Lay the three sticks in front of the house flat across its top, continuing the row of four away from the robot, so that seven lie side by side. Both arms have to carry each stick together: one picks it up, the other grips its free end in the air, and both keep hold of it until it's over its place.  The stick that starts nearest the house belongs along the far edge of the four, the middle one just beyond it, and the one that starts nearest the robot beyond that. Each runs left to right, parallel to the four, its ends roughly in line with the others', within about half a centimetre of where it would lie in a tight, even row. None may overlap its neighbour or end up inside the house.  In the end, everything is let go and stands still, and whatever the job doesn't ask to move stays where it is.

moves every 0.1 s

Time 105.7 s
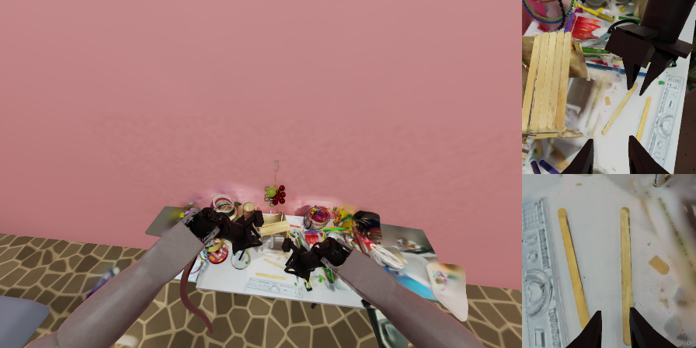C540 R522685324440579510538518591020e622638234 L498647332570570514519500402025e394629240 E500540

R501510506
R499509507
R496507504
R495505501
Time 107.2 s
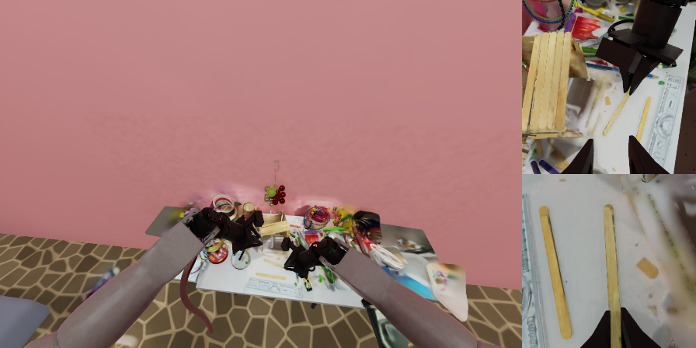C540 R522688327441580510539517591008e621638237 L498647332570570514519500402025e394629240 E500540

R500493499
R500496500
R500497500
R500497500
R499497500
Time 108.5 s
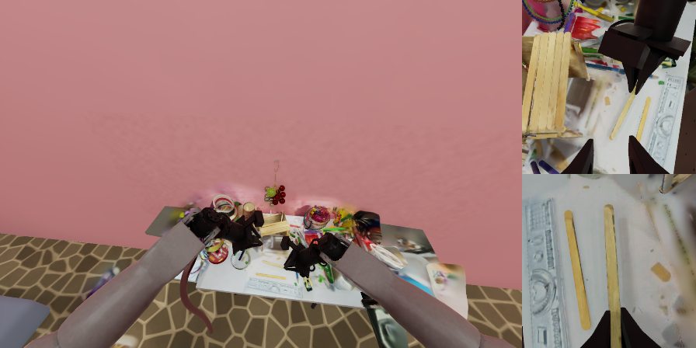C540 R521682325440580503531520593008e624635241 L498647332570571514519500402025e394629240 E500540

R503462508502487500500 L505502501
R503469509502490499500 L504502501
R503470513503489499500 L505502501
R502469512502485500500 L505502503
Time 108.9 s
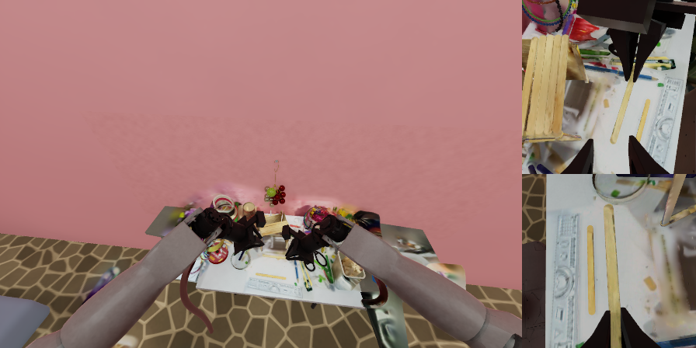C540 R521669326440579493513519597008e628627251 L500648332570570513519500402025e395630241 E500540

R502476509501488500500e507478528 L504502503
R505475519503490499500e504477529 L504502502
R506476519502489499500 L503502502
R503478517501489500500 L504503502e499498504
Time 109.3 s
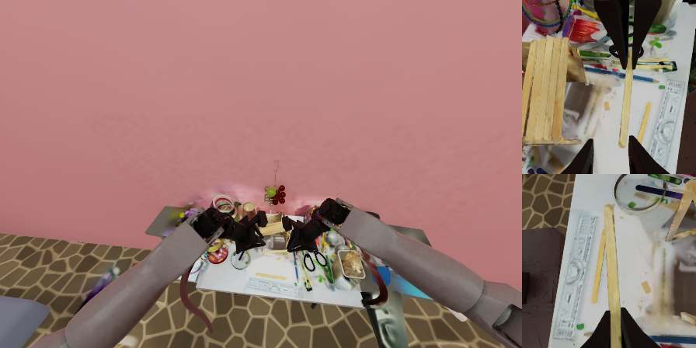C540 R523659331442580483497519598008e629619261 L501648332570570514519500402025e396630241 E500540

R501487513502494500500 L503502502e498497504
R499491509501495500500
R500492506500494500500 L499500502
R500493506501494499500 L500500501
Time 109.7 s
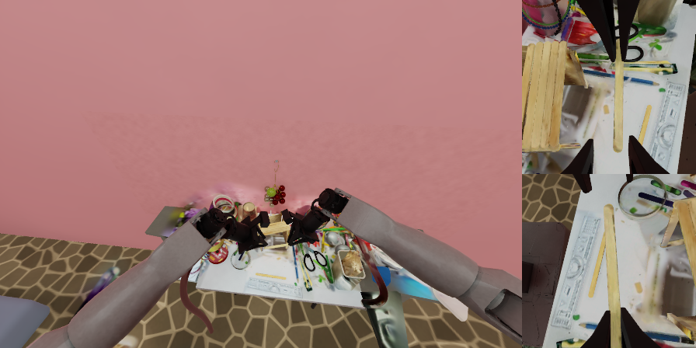C540 R523655333444580478489519598008e629615267 L502649332570570513519500402025e396630242 E500540

R500491508502495500500 L501500501
R500491508501496500500
R500494506500497500500 L502501501
R500495505501496500500
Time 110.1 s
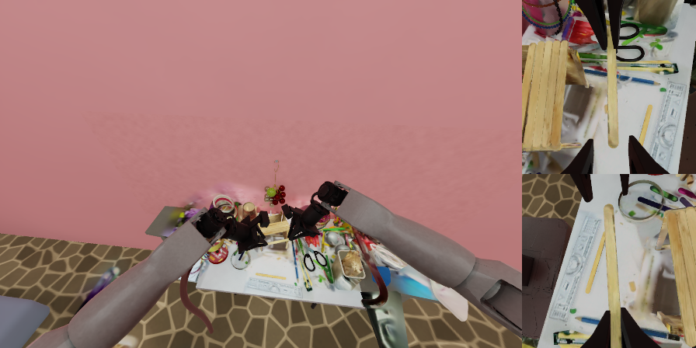C540 R524651336445580476483518597008e628613270 L502649333570570514519500402025e396630243 E500540

R500496504501496500500
R500497504 Le497496503
R499499503 Le497496503
hold
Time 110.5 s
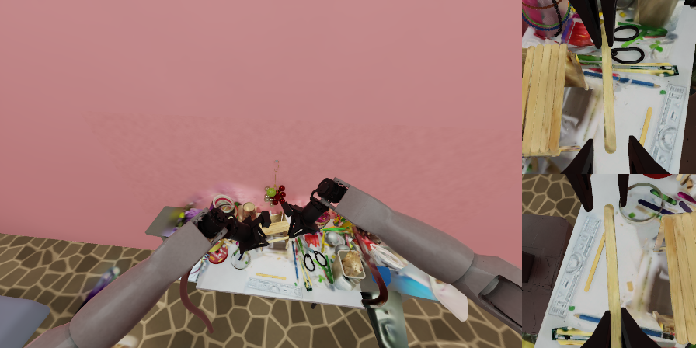C540 R524650337445580475481517597008e627612272 L503649333570570514519500402025e396629243 E500540

R500502500
R500502500
R500503500
R500502500
hold
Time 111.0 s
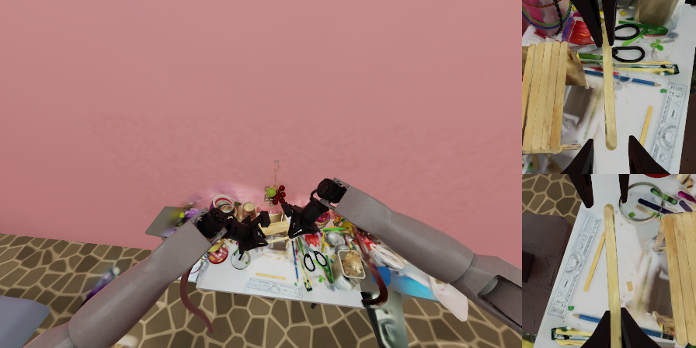C540 R524650337445580475481517597008e627612272 L503649333570570514519500402025e396629243 E500540

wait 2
L505499501500498500496
L508499502500497501500
L509500501500497501500
L510499500500498500500
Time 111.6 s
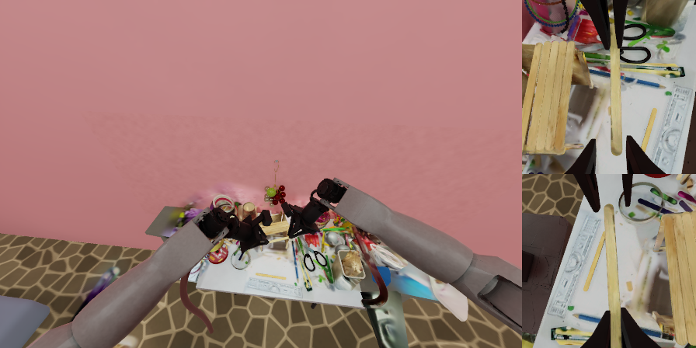C540 R524650337445580475481517597008e627612272 L504649334568571516523500403021e397630244 E500540

L509502500
L508505500
L507505500
L504503501e500498503
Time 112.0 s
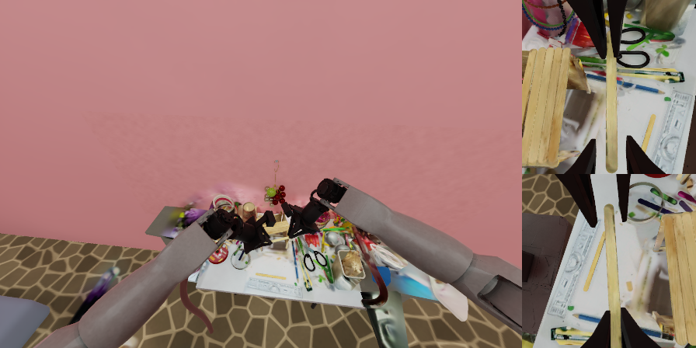C540 R524650337445580475481517597008e627612272 L506650334568571517524500403021e399631244 E500540

L502501501e498497503
hold
hold
hold
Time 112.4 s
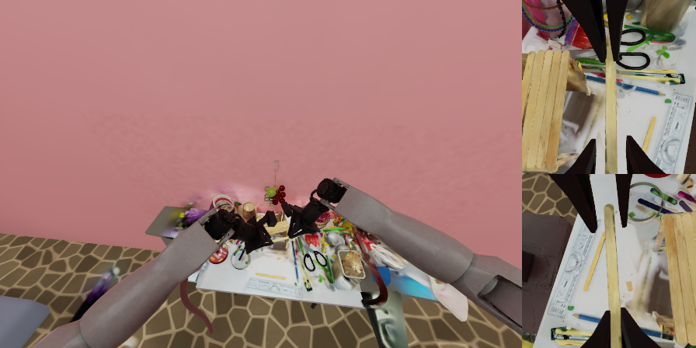C540 R524650337445580475481517597008e627612272 L507650334568571516524500403021e399631245 E500540

hold
hold
L500500500500500500486
L500500500500500500486
L500500500500500500495
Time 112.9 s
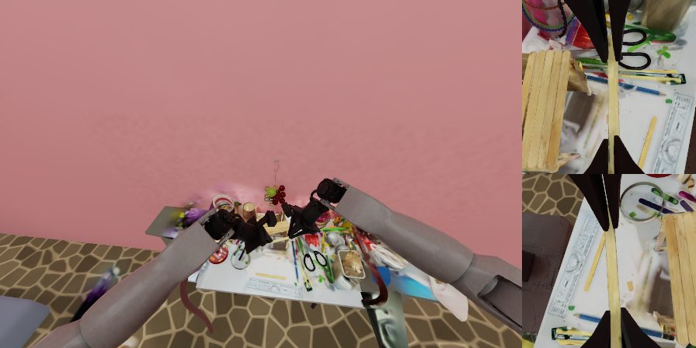C540 R524650337445580475481517597008e627612272 L507650334568571517524500403004e399631245 E500540

hold
hold
hold
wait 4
L496498499500500499521
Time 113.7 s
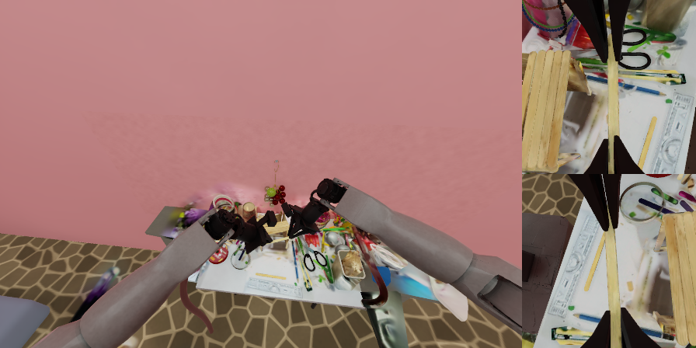C540 R524650337445580475481517597008e627612272 L507650334568571517524500403009e398631245 E500540

L492495497500500499522
L487491497501500500512
L487489495
L494495497
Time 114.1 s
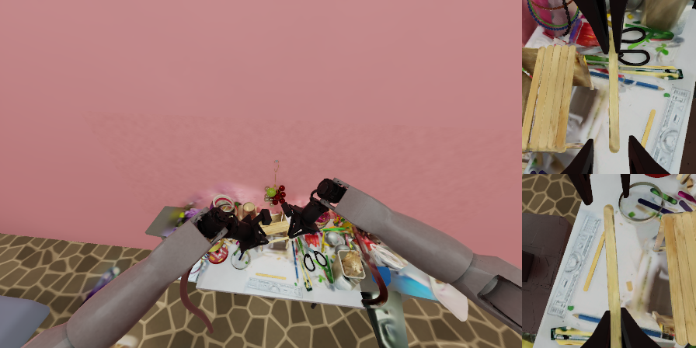C540 R524650337445580475481517597008e627612272 L503647333568571518524501403025e395629243 E500540

L501502499
L504504500
L504504499e499498502
L503502499e498497502
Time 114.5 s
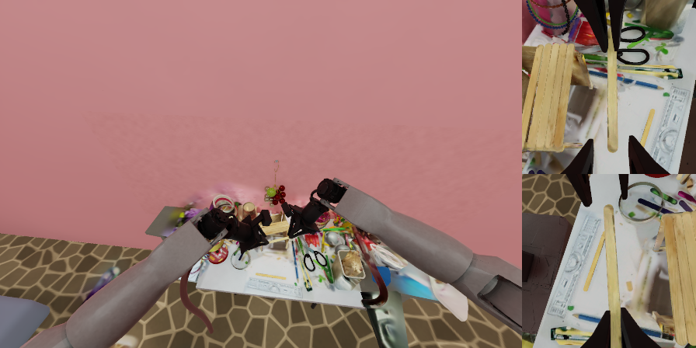C540 R524650337445580475481517597008e627612272 L504648332568571517524500403025e395628243 E500540

hold
L499498502
hold
hold
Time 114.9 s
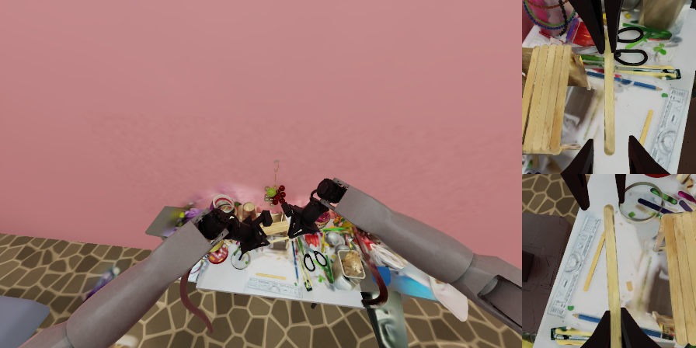C540 R524650337445580475481517597008e627612272 L504648332569571517524500403025e395628244 E500540

hold
L502503501500500499496
L504505502
L505507502
L505504501
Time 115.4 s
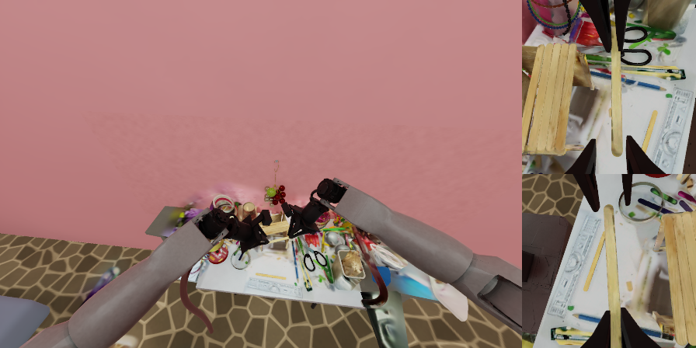C540 R524650337445580475481517597008e627612272 L504649334569570517524500403021e395628244 E500540

L506505499
L506506500
L506506501e501498505
L505503500e499497505
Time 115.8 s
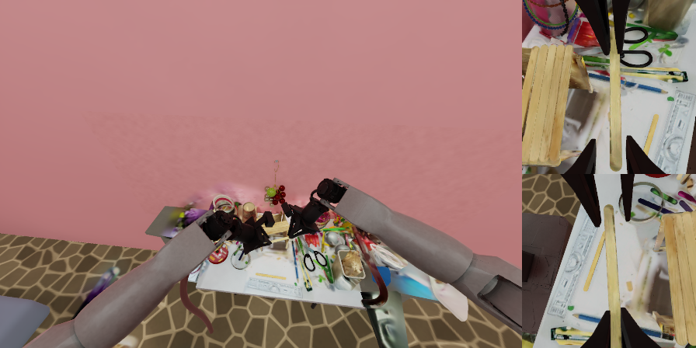C540 R524650337445580475481517597008e627612272 L506651334569570517524500403021e396629245 E500540

hold
hold
hold
hold
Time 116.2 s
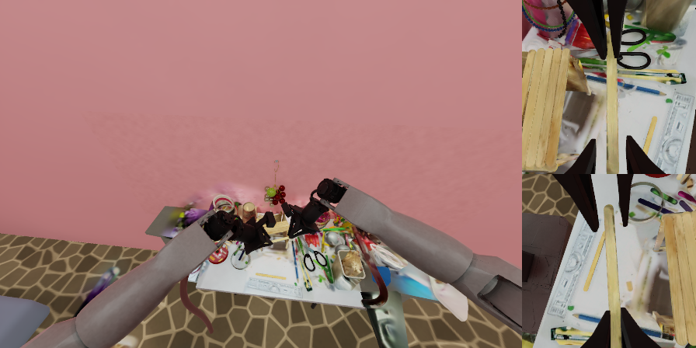C540 R524650337445580475481517597008e627612272 L507651334569570517524500403021e396629245 E500540

L500500500500500500486
L500500500500500500486
L500500500499500500495
hold
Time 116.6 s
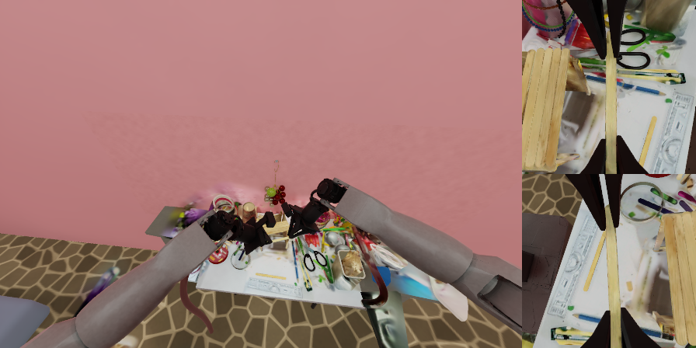C540 R524650337445580475481517597008e627612272 L507651334569570516523500403008e396628246 E500540

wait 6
R496500509504500501500 L497500509504500502500
R493501518508500503500 L493500518508501503500
R489501527512501505500 L488499529513502504500
R488501529513502505500 L487498532514502505500
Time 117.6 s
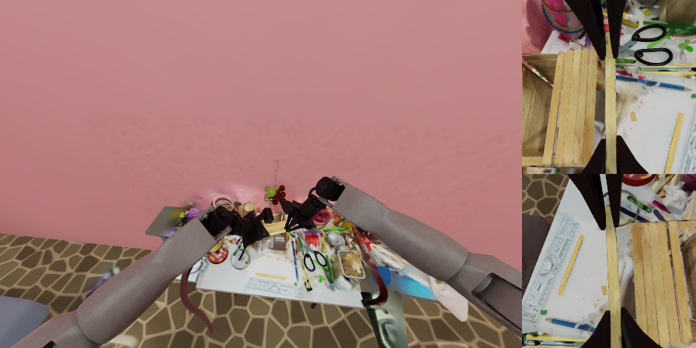C540 R522650344442580483481507598008e625613273 L505650340567570522522510403008e396627248 E500540

R492501518508502503500 L491500521509501504500
R493503514506501502500 L493502516507501503500
R493504515507501503500 L493503518508501503500
R493504517508501503500 L492504518508501504500
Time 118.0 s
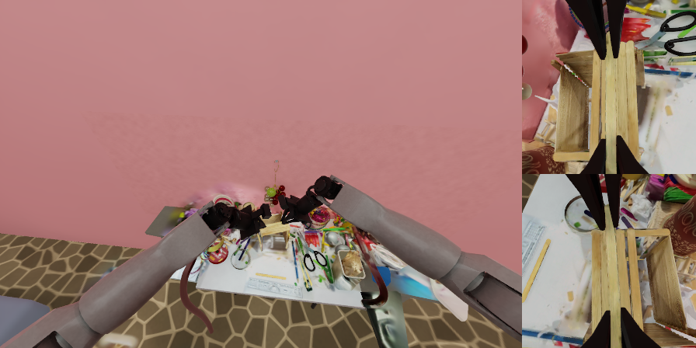C540 R518650353438578496483492598008e623615273 L501650350564570531520525405008e395625251 E500540

R494503512506501503500 L493501515506501503500
R497503510504501502500 L496503511505501502500
R499506508 L499505509503501502500
R500507507502500500500 L500506506503501501500
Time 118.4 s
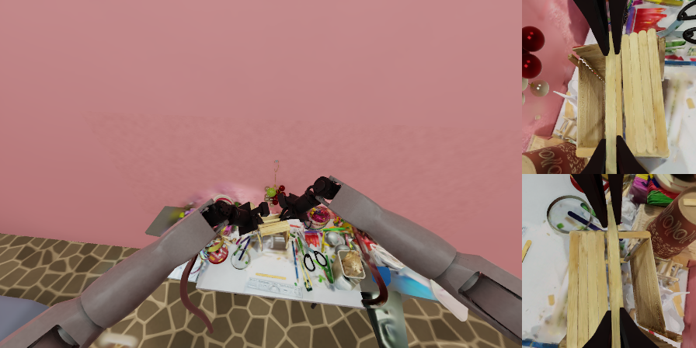C540 R517651357436577501484486598006e621616273 L499651355562570535518531407008e395624253 E500540

R500505507503500501500 L500505506
R500504506 L501506506502500501500
R500506505502501501500 L501506506502500502500
R499505505 L502504504
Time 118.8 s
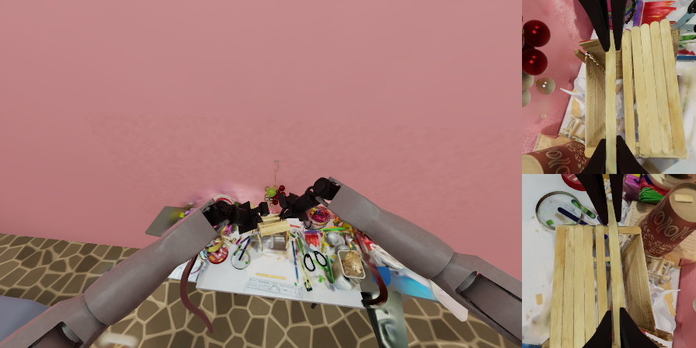C540 R517653359435576503485483597006e620616273 L499653357561570537518533407008e396624253 E500540

R499504502 L502503502
L501502500
L502502499
L502502499
L502502499
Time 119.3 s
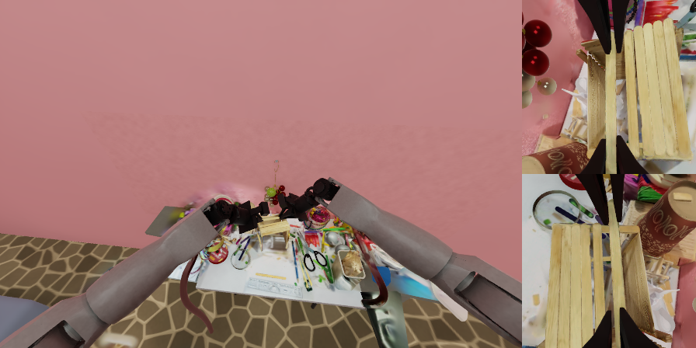C540 R517654360435576504485483597006e620617273 L499653358561570537518534407008e396624254 E500540

L501502499
hold
hold
hold
R500500500500500500514
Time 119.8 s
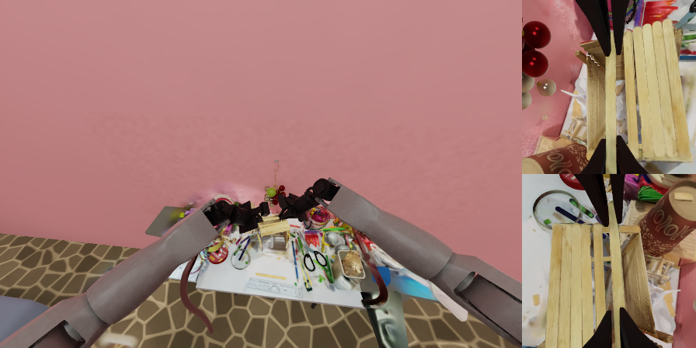C540 R517654360435576504485483597009e620617273 L499653358561570537517534408008e396624254 E500540

R500499500500500500514
R500499500500500500508
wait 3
R503496500
R505491500
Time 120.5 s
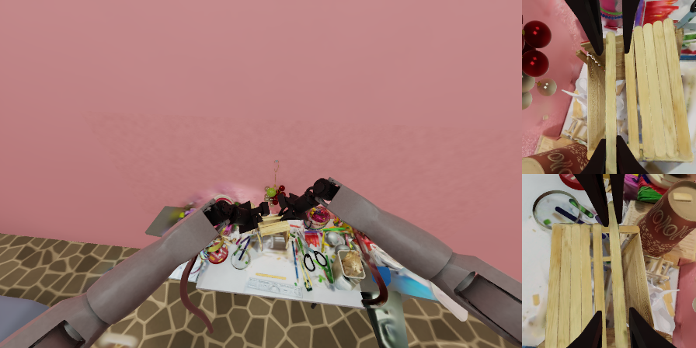C540 R517654360435576504485482597019e620617273 L499653358561570537518534408008e396624254 E500540

R512487501 L500499500496501498500
R518487501 L500500500492501497500
R519488502 L500499502492500497500
R514491501 L501495504495499498500
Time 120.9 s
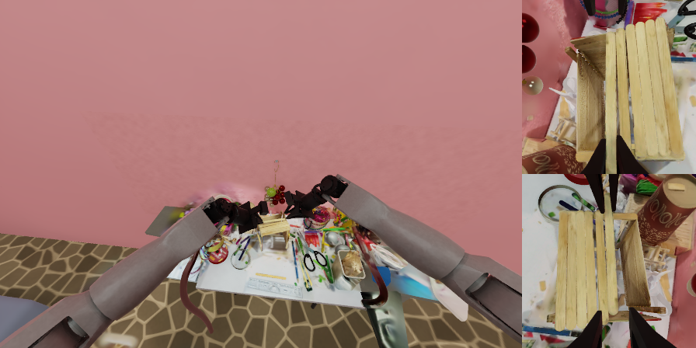C540 R524650360436577504486483598019e624615272 L499655357564571530517525405008e397624255 E500540

R506494500 L500496503491500496500
R501496500 L500497502486500495500
R499497500 L498497506485499495500
R499497500 L500495506485500494500
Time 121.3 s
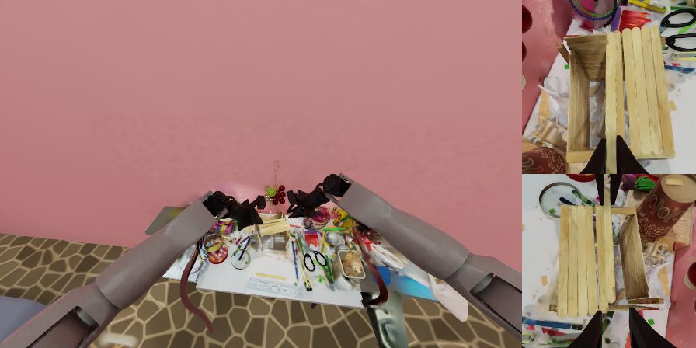C540 R525649360436577504486483598019e625614272 L499655357569571515517505402008e400624259 E500540

R499498500 L502499505492500496500
L502503505
L503505502
L503507501
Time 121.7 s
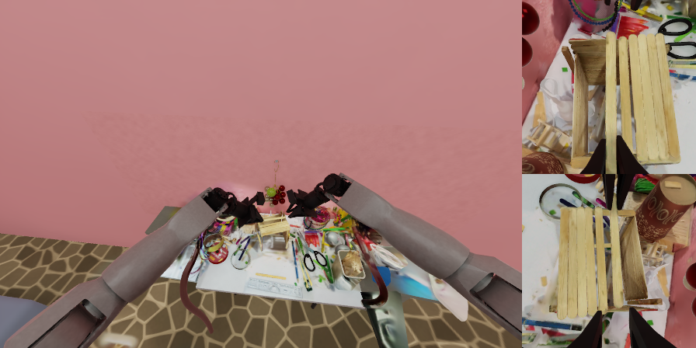C540 R525649360436576504486483598019e625614272 L500655359570570513518500402008e402624261 E500540

L503508500
L503509500
L502506500
L501503500
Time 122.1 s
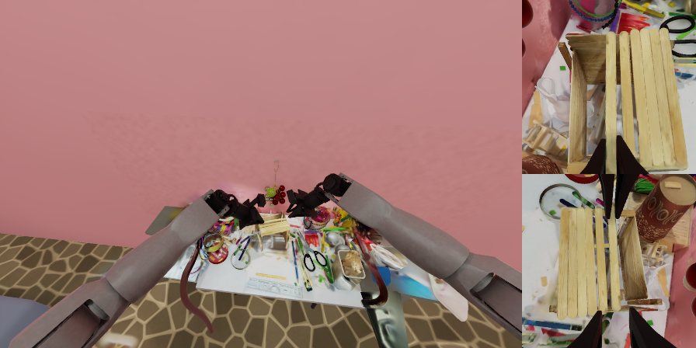C540 R525649360436576504486483598019e625614272 L500657359570570512518500402008e403625261 E500540

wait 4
L501499499499499499500
L502498498499498498500
L502499498
L501499499
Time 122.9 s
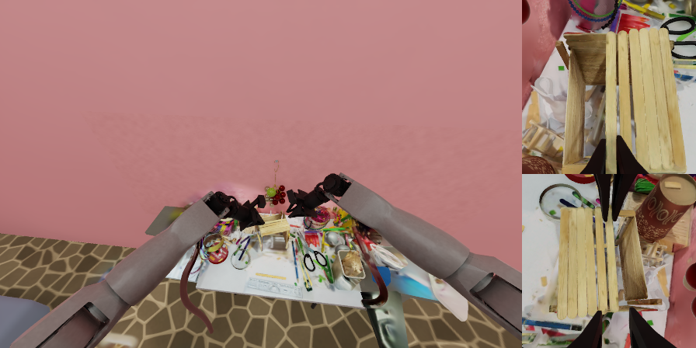C540 R525649360436576504486483598019e625614272 L501658358571569513519499402008e403626260 E500540

L501498500
L500498500
hold
hold
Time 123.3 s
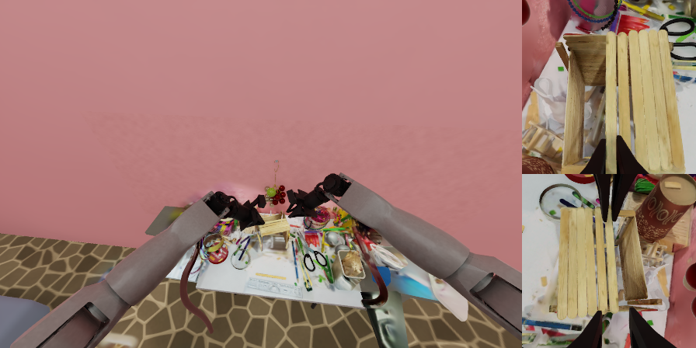C540 R525649360436576504486483598019e625614272 L501658358571569513519499402008e403626260 E500540

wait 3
L500497501
L500494502
L500496501
L500497501
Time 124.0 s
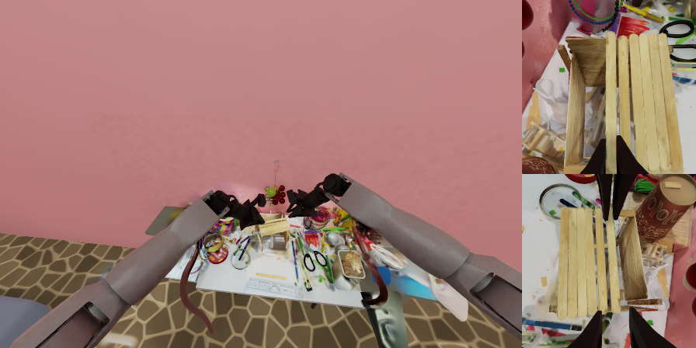C540 R525649360436576504486483598019e625614272 L501657358571569513519499402008e403626260 E500540

hold
hold
hold
L499501500500500500508
L499502500500500500508
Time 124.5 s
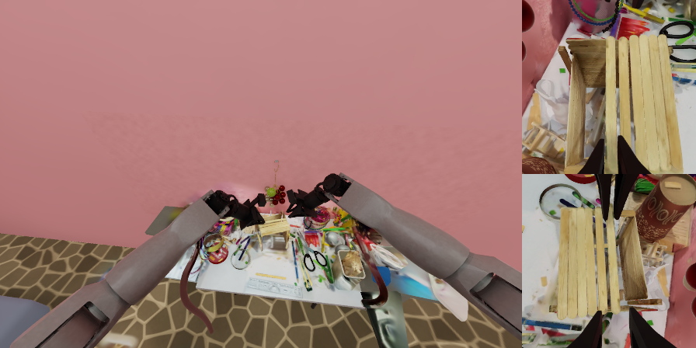C540 R525649360436576504486483598019e625614272 L501657358571569513519499402010e403625260 E500540

L499502500500500500506
hold
hold
hold
R505499486497499499500 L500497500
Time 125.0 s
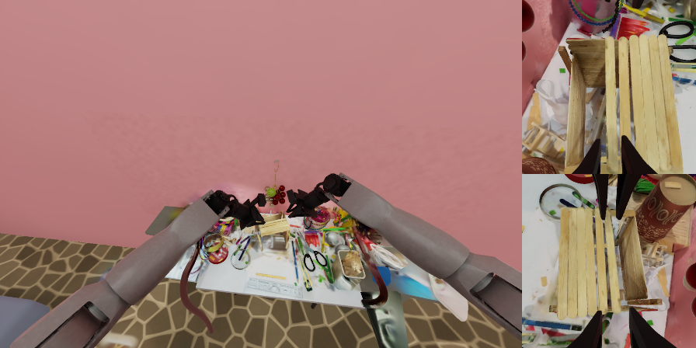C540 R525648359435576503485483597019e626614271 L501657358571569513519499402015e403625260 E500540

R511497472494497499500 L500494500
R515498465492497499500 L500492500
R514502480495500499500 L500493500
R511504481495500499500 L500496501500500502485
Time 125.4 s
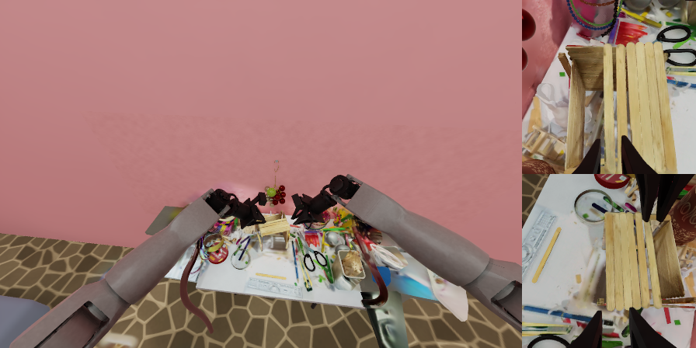C540 R529646350436577495481491598019e631612268 L502655358571569513519499402009e403625260 E500540

R509502479495499499500 L499499501500500503485
R509501478495499499500 L499499501500500504500
R509501483496500499500 L499500500500500504500
R508502486496500499500
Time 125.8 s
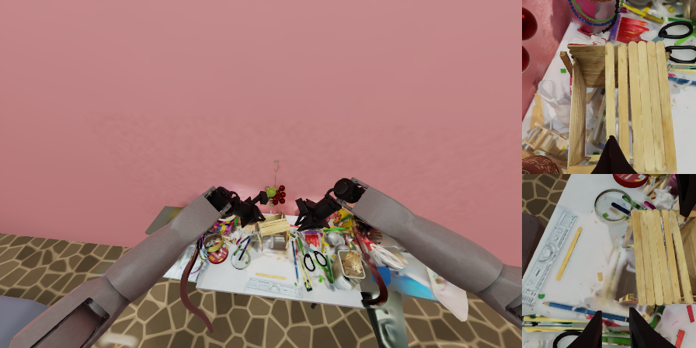C540 R531646342437577490480496598019e634611265 L502654358569572513519499402000e403624262 E500540

R505502488497499499500
R504501490497500499500 L499502500500499502500
R503501493 L499502499
R502503496499500500507 L500501499500500505500
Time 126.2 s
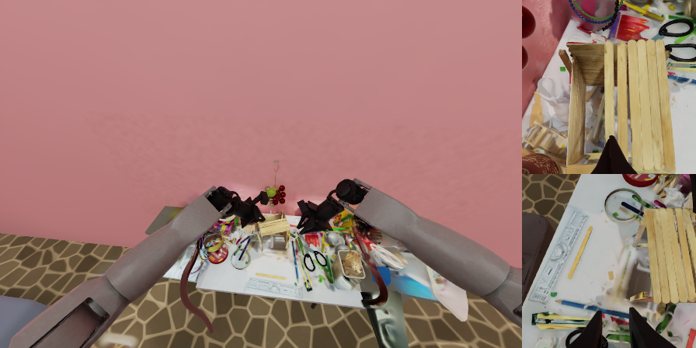C540 R532645340437577487479499598021e636610264 L501655358567573513520499402000e403624262 E500540

R501503498499500500507 L500500500499499508500
R501503499 L500500502500499505500
R501502499 L501501502
R501502499 L501507500
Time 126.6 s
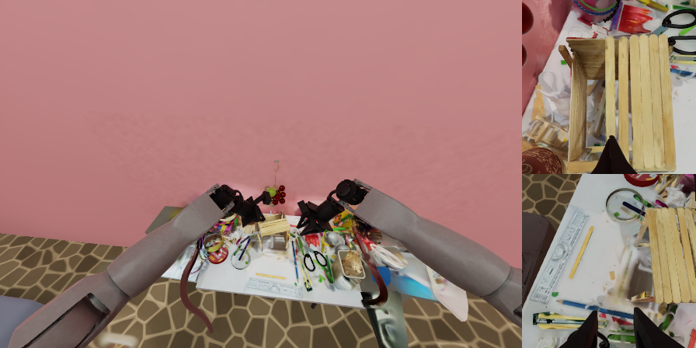C540 R532646339437577487479499598026e636611264 L501655358563577513520500402000e403622264 E500540

R500502499 L501508500
L500506500
L501503500
Le499497502
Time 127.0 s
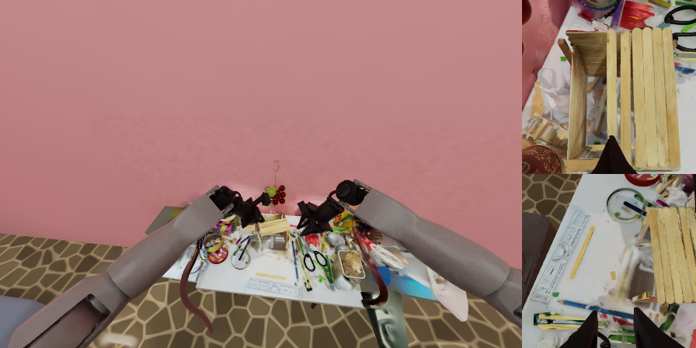C540 R532646339437577487479499598026e636611263 L501656358562577513521500402000e403623264 E500540

Le499497502
hold
L498498502
L499499502
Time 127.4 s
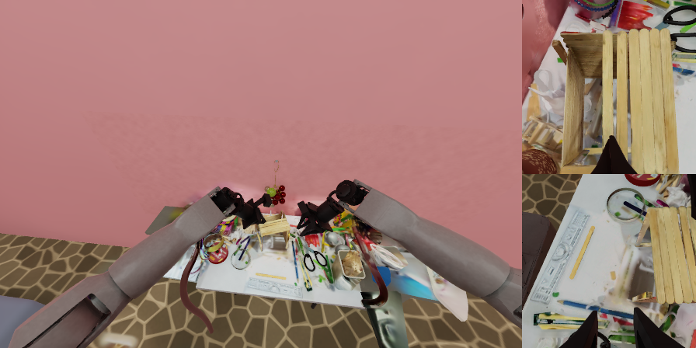C540 R532646339437577487479500598026e636611263 L502657358562577513521500402000e403623264 E500540

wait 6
L498501500
L496502500
L496503500
L497504499
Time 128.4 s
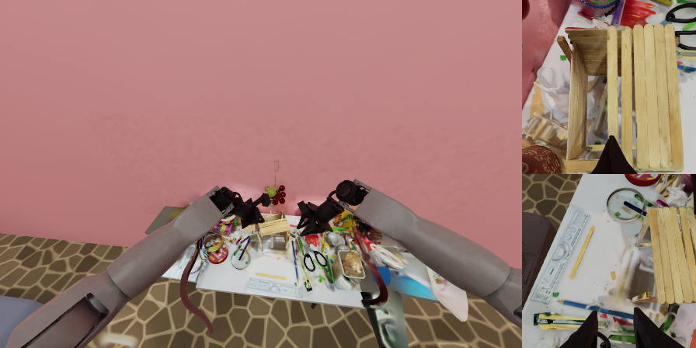C540 R532646339437577487479500598026e636611263 L501657358562577513521500402000e402622264 E500540

L499503501
L499501503
L499501504
L500500503
